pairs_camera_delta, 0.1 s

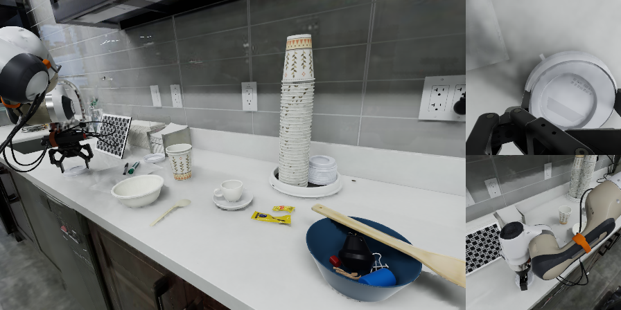R -658 64 1011, 6 94 34, -92 18 -36, 85. Camera 361, -6 -94 -33

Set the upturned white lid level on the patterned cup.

position x=+13 y=-28 z=-19 rotation rx=-0.7 ry=+2.7 rz=+0.7 grip=-10
